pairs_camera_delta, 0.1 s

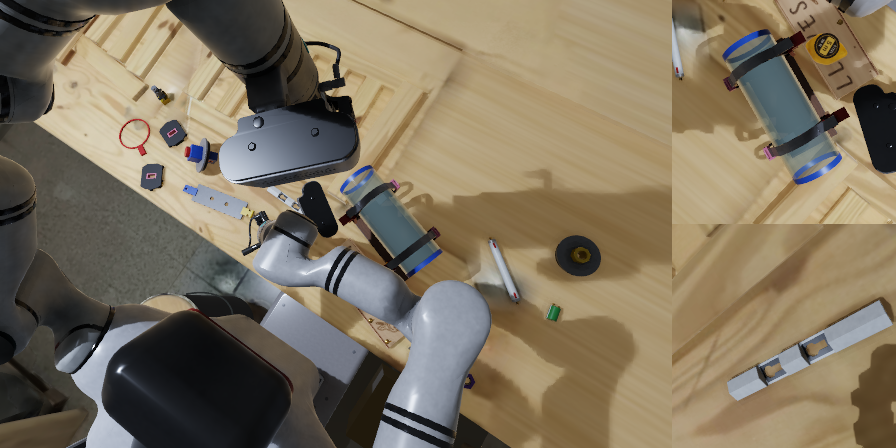R -153 17 748, -29 -2 96, 41 90 14, 18. L -11 -116 437, 23 8 97, -96 16 21, 40. Camera 763, -10 -20 -97

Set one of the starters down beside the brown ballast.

R: position x=-3 y=+1 z=+10 rotation rx=+0.1 ry=-0.1 rz=-0.9 grip=-18 | L: grip=-1
